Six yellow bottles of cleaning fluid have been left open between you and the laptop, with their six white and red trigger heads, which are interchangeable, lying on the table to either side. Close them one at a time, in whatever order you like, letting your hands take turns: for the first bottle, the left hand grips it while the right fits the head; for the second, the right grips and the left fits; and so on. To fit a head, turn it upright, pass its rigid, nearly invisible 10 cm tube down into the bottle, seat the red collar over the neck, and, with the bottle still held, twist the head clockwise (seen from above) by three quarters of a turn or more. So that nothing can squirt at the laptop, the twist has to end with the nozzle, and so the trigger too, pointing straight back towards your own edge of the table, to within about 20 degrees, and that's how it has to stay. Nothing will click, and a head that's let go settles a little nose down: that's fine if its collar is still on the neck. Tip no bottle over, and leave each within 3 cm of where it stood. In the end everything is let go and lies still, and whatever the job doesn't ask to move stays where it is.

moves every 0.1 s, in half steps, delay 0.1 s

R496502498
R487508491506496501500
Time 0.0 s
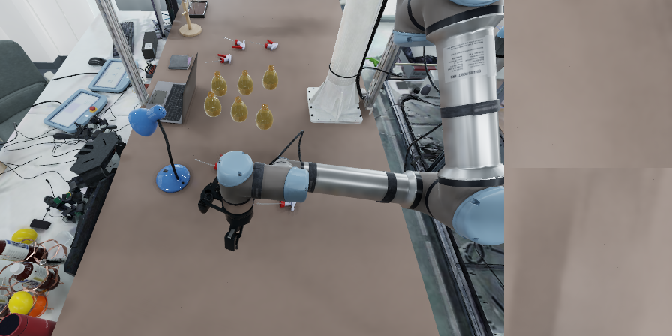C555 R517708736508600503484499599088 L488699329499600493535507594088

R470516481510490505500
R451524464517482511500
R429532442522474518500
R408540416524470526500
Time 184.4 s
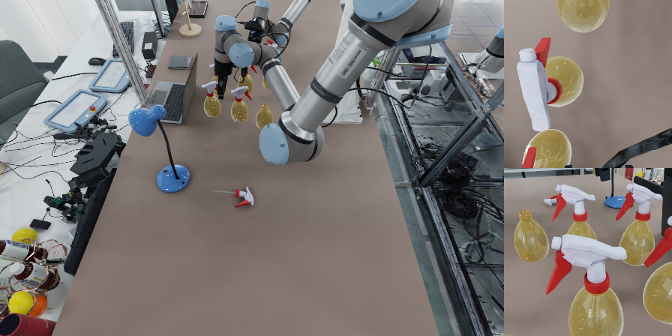C555 R492723573477559422404500528088 L462706490485599501492500400049

L495500416
L498498454
L500498478
L501498488
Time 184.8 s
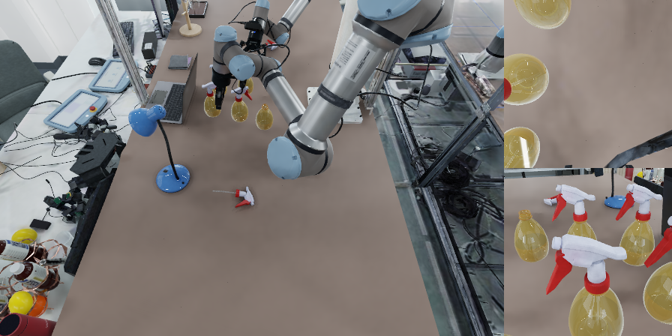C555 R492723573477559422404500528088 L461706478483599501492500400049

L500500496
L500500500
hold
hold
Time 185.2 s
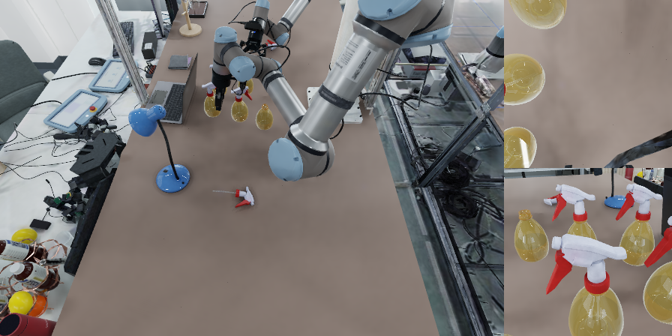C555 R492723573477559422404500528088 L461706476483598501492500400049

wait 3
L501506492
L502526458
L508550409500500504500
L515576350501500506500
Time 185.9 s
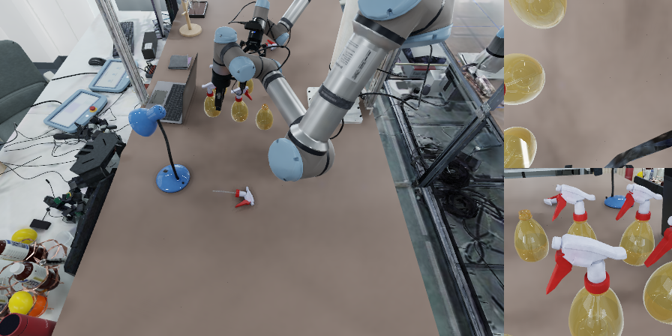C555 R492723573477559422404500528088 L461707475483598501492500400049

L528590295501500510500
L544596249501500512500
L540574294501500510500
L556566274499500510500
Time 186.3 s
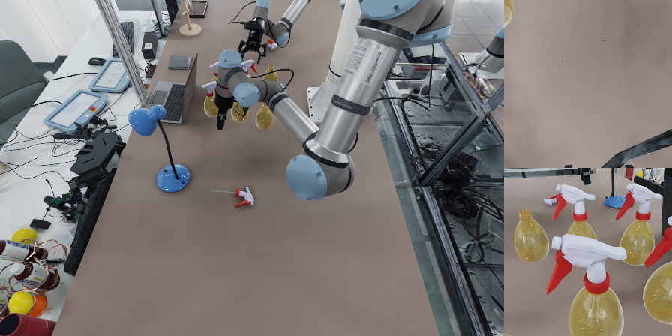C555 R492723573477559422404500528088 L464717454480598502492500400049

L573552261499500512500
L563536308499500510500
L578526292501500510500
L586512294501498510500
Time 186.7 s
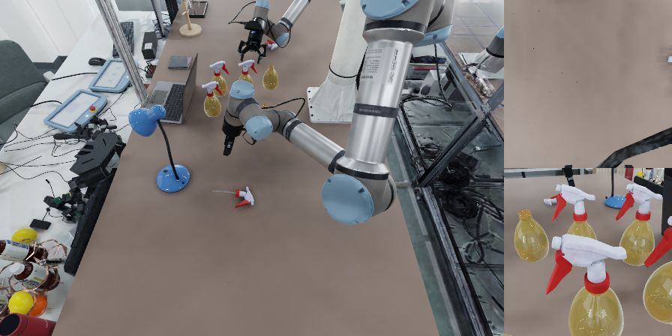C555 R492723573477559422404500528088 L471725428475597501492499400049

L594502293501498510500
L592494313501498508500
L575488355501500508500
L552488403
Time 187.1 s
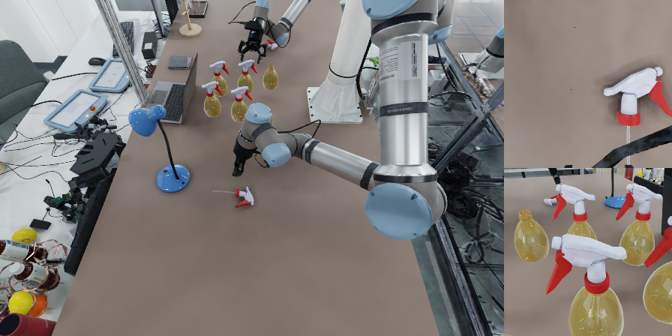C555 R492723573477559422404500528088 L481726404472596502492499400049

L531490443
L517494470
L509496485
L503498494
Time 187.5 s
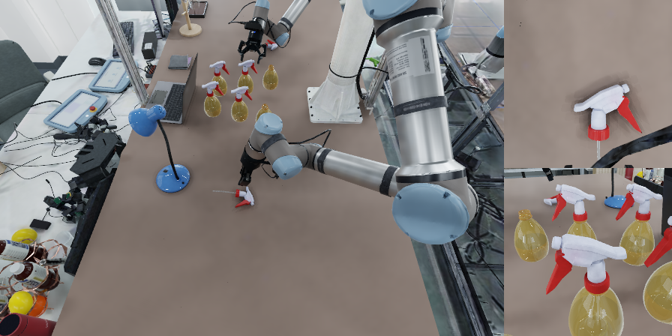C555 R492723573477559422404500528088 L486725395470595502492500400049

hold
hold
L498500504
L498500504
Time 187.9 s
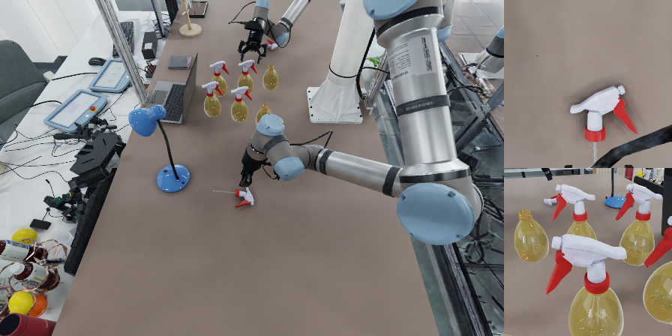C555 R492723573477559422404500528088 L487725394470595502492499400049

L498500504
L498500504
L498500504
hold
hold
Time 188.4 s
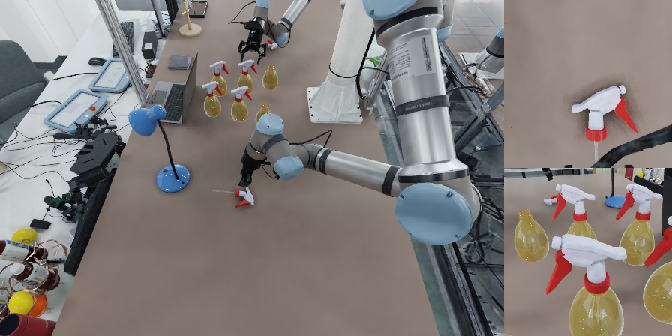C555 R492723573477559422404500528088 L486724394470595502492499400049

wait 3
L492534497
L473608494498498500500
L461678493
L461696495
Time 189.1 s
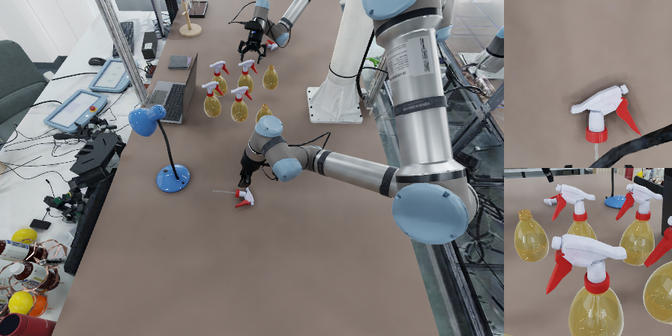C555 R492723573477559422404500528088 L485729394470595502492499400049

L472658497
L484606499
L492558499
L496530500
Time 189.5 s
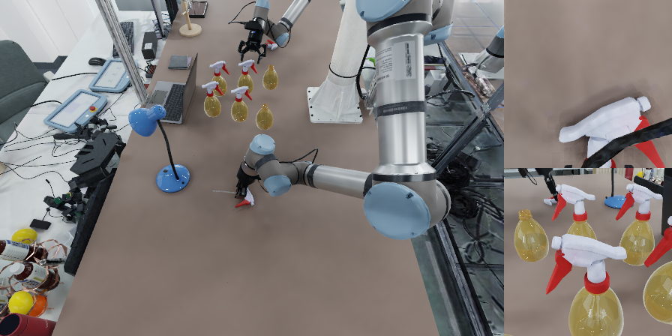C555 R492723573477559422404500528088 L481748394470595501493499400049

L498512500
hold
L502492500
L502488500
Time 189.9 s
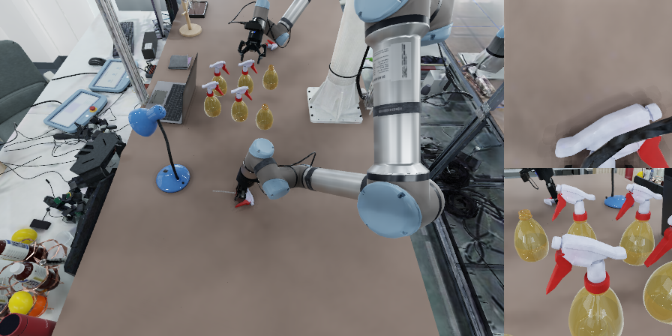C555 R492723573477559422404500528088 L480752394470595501493499400049

L502488500
L502490498
L502492496
L500496496
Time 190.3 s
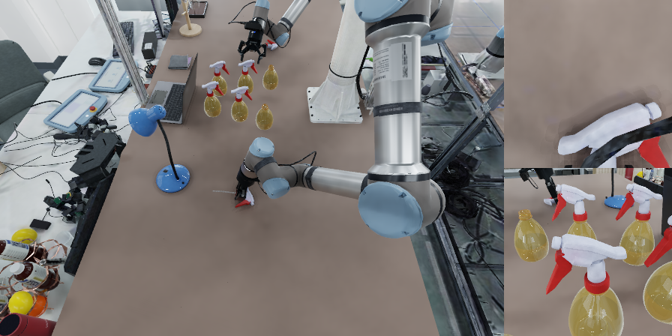C555 R492723573477559422404500528088 L481751394470595501493499400049

hold
hold
hold
hold
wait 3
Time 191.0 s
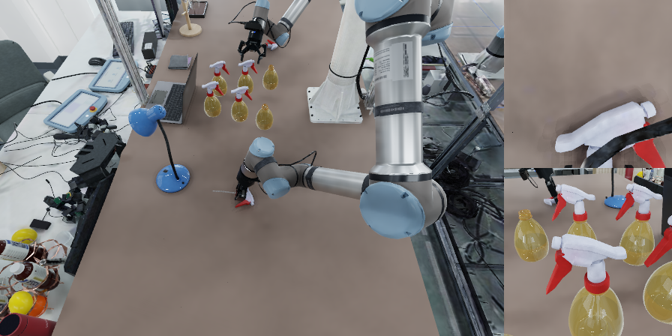C555 R492723573477559422404500528088 L481751393470595501493498400049

hold
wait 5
L500500502500500500467
L500500500500500500467
L500500500500500500467
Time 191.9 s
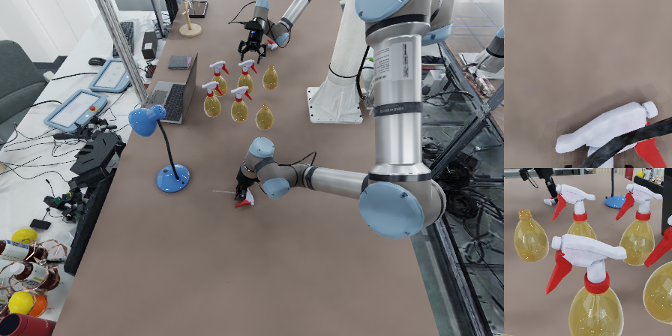C555 R492723573477559422404500528088 L481751394470595501493499400049

L500498500
L500498500500500500481
L500498500500500500481
R508476497 L508464525500500500481
R513454493 L517428551
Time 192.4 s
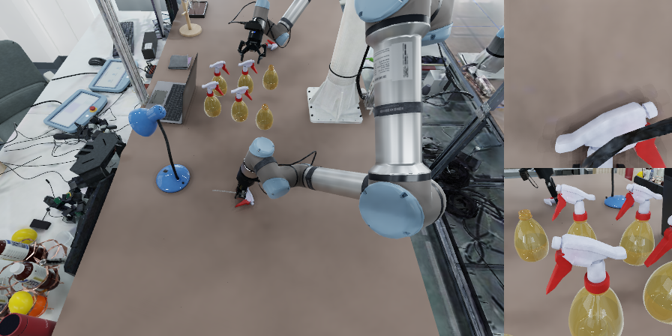C555 R492723573477559422404500528088 L481751394470595501493499400035

R520432472505488512500 L527402582510490495490
R524418456510476521500 L535388605519480490490
R528410433515466533500 L541384621529470487490
R529406417517458539500 L542382631533464485490
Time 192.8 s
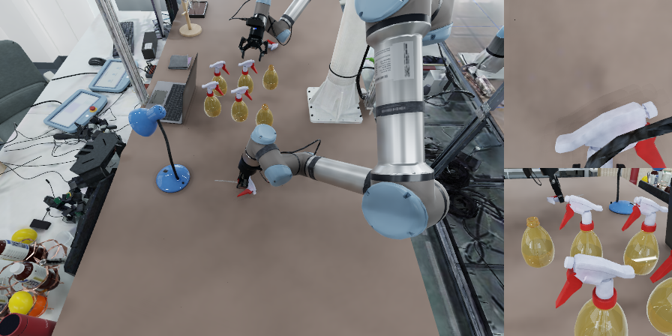C555 R494716570479559422403496524088 L483741403471596503496502400035

R531404401520454542500 L544384637537460483490
R532402389520452544500 L545386643539458483490
R526426411515464535500 L534414609529468487490
R530426405515464535500 L534416611529468487490
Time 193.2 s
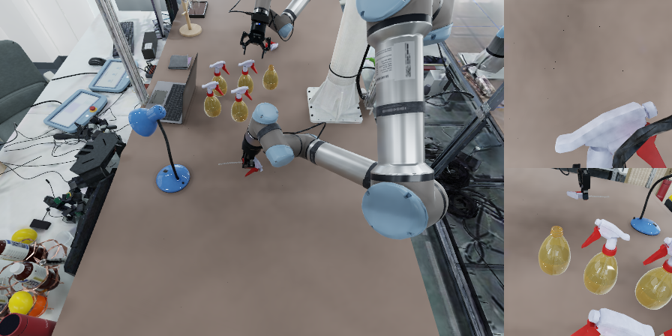C555 R497705560482562424402478505088 L489727419476596513512517402035

R529426399515462535500 L534416615531468485490
R532418385517458539500 L540408629533464485490
R535412370520454542500 L543402641537460483490
R538406362520452544461 L547398646539458483490
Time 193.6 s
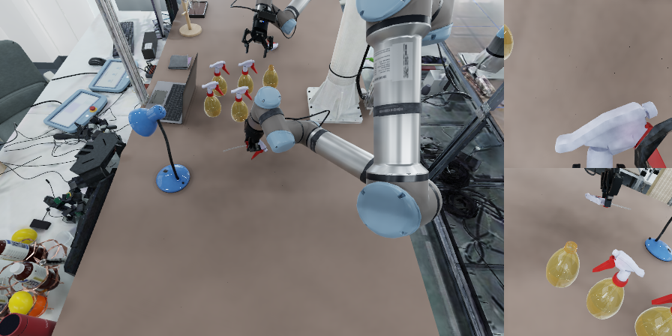C555 R501696548485564425407464488088 L493717433479595522527528408035

R538404358520452544461 L547398650539458483490
R530426391515464535461 L536422613529468485490
R530426389515462535490 L536422615529468485490
R530424383515462535470 L537420619531468485490
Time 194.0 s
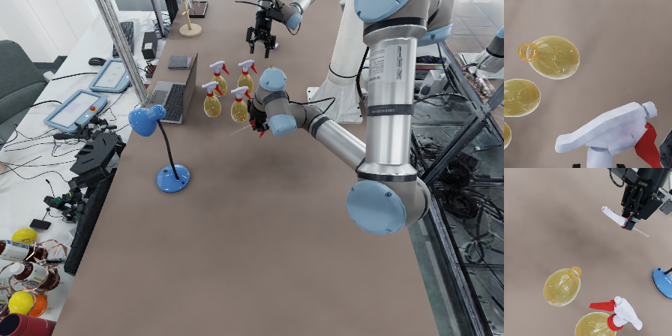C555 R505686532487568428419451468072 L498705450481592533544538419035

R533418369517458539485 L542412631533464485490
R535410356520454542500 L545406643537462485490
R531424379520452544500 L537420619539460483490
R526440405520452544500 L528438594539458483490
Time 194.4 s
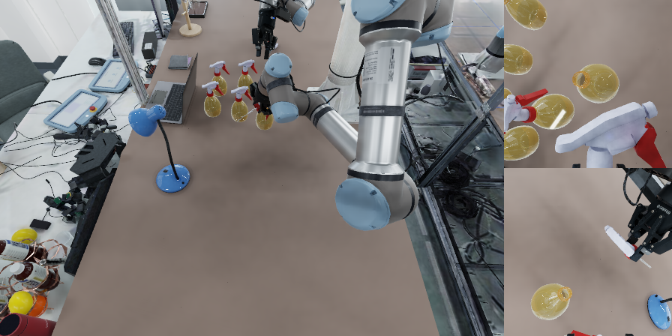C555 R508677517488571431434442452049 L502695465481588543557545432035

R518456432520452544500 L520454568539458483490
R514468451520452544500 L515464553539458483490
R512474459520450546500 L512470543539458483490
R511476463520450546500 L511474537539458483490
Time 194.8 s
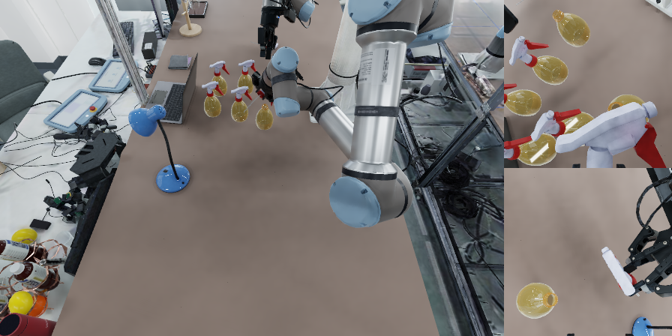C555 R510671507488575435457436436049 L505688475478582553571551451035

R511478465520450546500 L509478533539456483490
R509478465520450546500 L509480531541456482490
R509478465520450546500 L509480531541456482490
R509478465520452544500 L509480531540458480490
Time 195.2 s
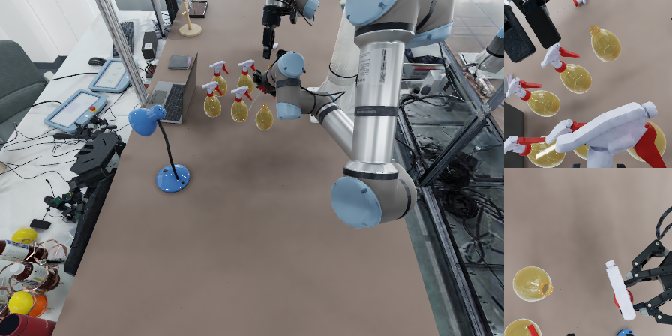C555 R511668503486577438484437424049 L506685479473574562581551473035

R509478465520452544500 L509480531538458481490
R509478465522452544500 L509480531538458481490
R509480465522452546500 L507480532539458483490
R509480467520452544500 L507480530537458483490
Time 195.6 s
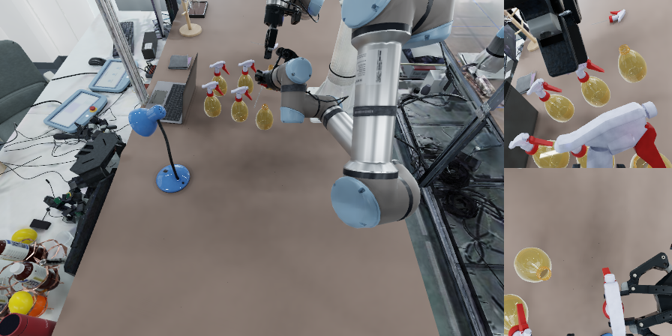C555 R512666499483580442512443418049 L507682484467566568588547497035

R508484473515462535500 L506486522529466487490
R506490481510474523500 L506486518521478490490
R505494490507484513500 L505484516512486495490
R503498494505492508500 L505482514508494497490
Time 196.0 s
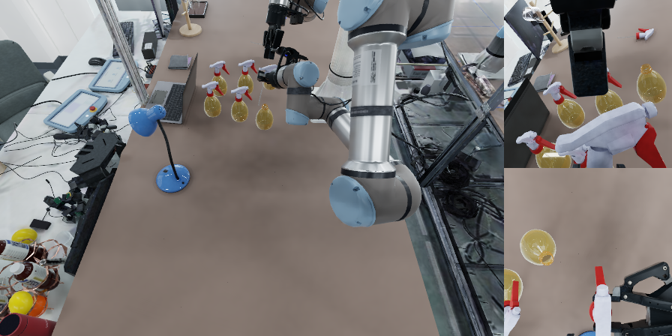C555 R513664496480581445533452419049 L508680487461559571590541515035

R502498496 L505480514
L505482514
L505482514
L505484512
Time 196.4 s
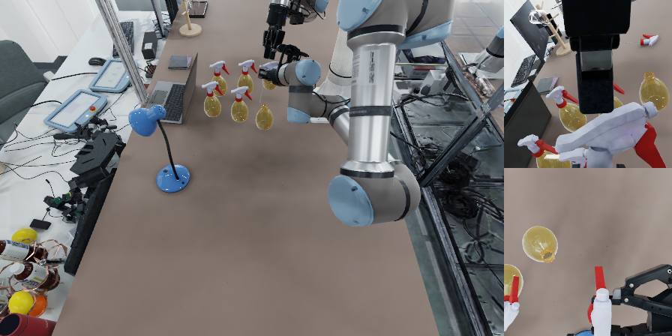C555 R513664495480581445537455419049 L509678488460558571590540518035

L505484512
L503486510
L503488510
L503488508
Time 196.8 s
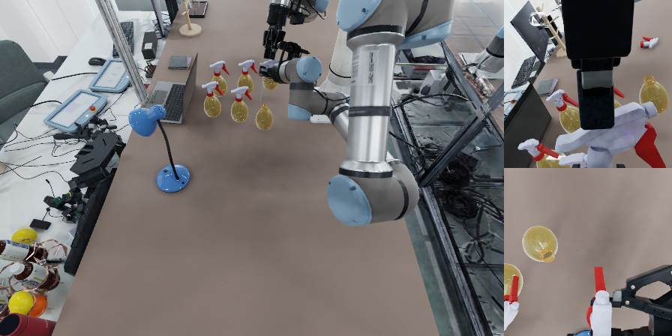C555 R513664495480581446537455419049 L509676489460557571590540518035

L503490508
L503490508
L503492506
L503492506
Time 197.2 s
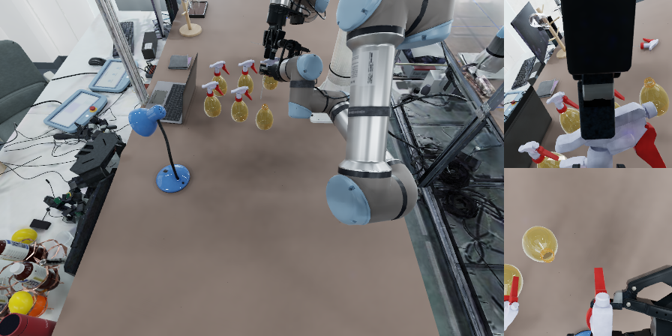C555 R513664495480581445537455419049 L509675490460557571590540518035

L503494506
L503494506
L503494506
L503494506
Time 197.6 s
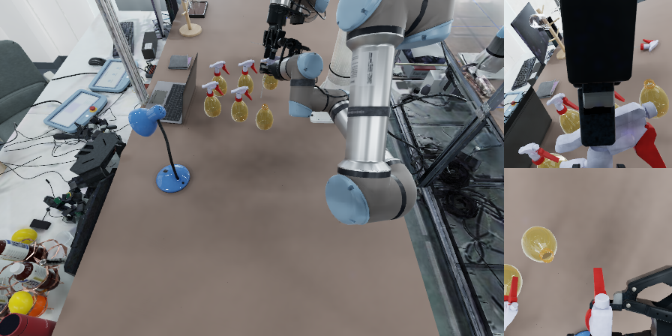C555 R513663495480581445537454419049 L510674491460557571590540518035

L503492506
L502492504
L502492504
L500494504
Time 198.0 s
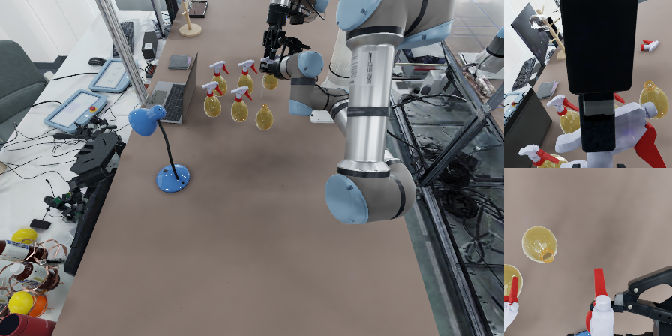C555 R513664495480581445537455419049 L510673492460557571590540518035

L500494504
L500496504
L500496504
hold
